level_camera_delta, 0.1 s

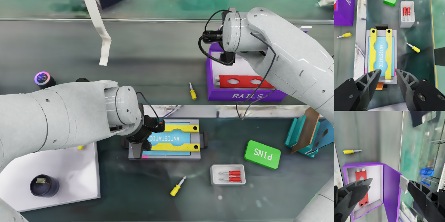R 180 623 493, 1 82 58, 1 -58 82, 79. L -48 723 209, 26 97 0, 0 0 -100, 33. Camera 859, 1 92 38, 100 -1 0

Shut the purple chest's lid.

R500515454499499500500 L500500500500500500499
